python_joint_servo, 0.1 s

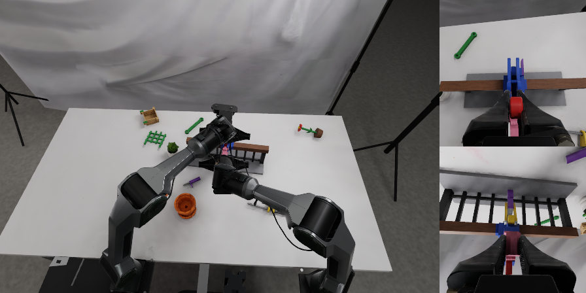R joints 40 113 -84 -49 48 -97, 365 25 165, 71 3 -71, -4 100 0, 17. L joints -39 117 -107 22 59 -42, 433 21 223, 56 -4 -82, -8 -100 -1, 9. Camera -98 10 910, 57 4 -82, 6 -100 0
right.servo_j([0.695, 1.975, -1.461, -0.859, 0.843, -1.699])
right.gripper.move(0.017)
left.servo_j([-0.683, 2.045, -1.872, 0.388, 1.035, -0.741])
left.gripper.move(0.009)

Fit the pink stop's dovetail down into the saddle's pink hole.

right.servo_j([0.697, 1.983, -1.451, -0.872, 0.837, -1.674])
right.gripper.move(0.002)
left.gripper.move(0.000)
